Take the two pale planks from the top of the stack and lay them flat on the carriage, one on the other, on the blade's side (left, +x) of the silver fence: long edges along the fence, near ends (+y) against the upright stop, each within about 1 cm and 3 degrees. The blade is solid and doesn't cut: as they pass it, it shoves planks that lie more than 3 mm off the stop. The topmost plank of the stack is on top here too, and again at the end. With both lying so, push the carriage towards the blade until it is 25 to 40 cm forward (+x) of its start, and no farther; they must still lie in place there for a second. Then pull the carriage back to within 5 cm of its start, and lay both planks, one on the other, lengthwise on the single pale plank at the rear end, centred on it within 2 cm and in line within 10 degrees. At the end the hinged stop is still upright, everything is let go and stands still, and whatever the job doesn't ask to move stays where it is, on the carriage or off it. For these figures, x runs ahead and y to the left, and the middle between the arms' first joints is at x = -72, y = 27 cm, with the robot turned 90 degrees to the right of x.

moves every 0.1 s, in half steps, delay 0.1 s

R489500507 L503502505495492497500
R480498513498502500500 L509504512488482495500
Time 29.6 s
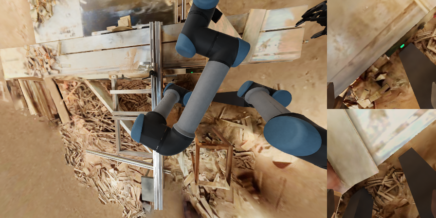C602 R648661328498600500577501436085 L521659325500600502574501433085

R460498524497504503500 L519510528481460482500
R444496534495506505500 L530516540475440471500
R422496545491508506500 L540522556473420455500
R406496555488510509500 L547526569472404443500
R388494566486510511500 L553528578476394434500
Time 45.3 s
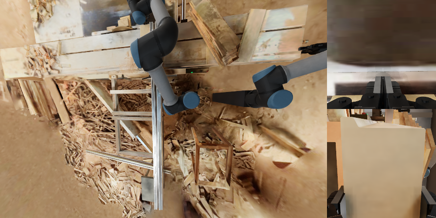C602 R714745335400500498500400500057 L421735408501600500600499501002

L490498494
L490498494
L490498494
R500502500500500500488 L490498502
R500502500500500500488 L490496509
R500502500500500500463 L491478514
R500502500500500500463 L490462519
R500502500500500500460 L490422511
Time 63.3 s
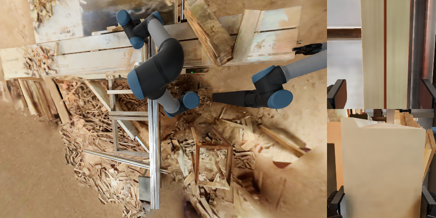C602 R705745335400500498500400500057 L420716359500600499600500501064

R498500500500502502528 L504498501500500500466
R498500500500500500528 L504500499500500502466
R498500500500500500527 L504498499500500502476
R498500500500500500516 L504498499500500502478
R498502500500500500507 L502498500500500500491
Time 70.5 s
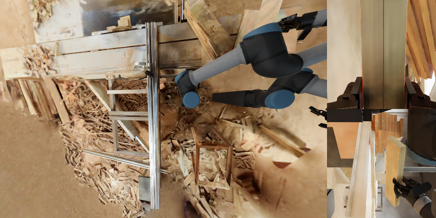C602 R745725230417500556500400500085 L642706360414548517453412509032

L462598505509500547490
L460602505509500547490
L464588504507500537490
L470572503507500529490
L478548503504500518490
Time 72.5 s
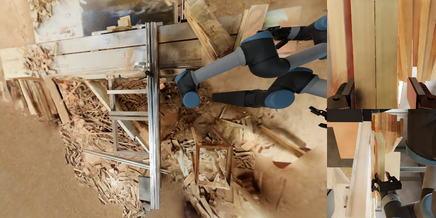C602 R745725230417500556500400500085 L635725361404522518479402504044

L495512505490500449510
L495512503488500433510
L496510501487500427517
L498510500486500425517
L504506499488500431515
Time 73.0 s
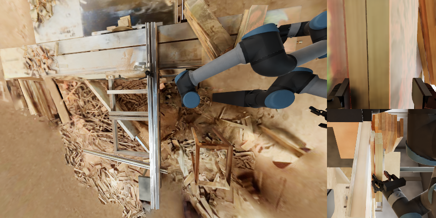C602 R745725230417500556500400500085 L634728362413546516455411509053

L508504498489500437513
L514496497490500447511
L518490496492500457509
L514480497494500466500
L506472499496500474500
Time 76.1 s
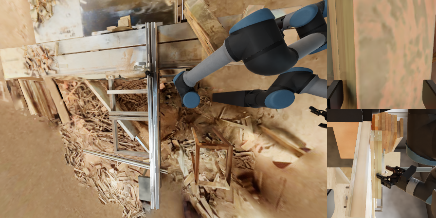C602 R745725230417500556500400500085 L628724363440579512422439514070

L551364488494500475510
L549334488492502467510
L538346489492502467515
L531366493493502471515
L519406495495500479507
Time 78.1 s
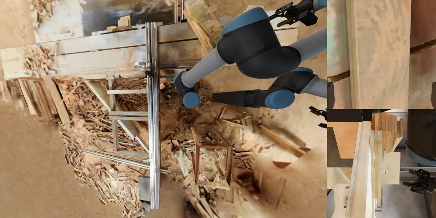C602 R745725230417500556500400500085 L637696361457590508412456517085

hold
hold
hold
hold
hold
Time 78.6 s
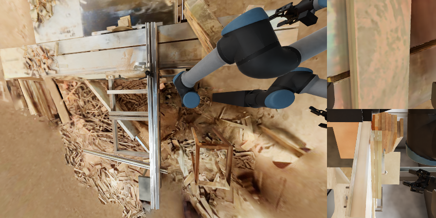C602 R745725230417500556500400500085 L637696361457590508412456517085

done
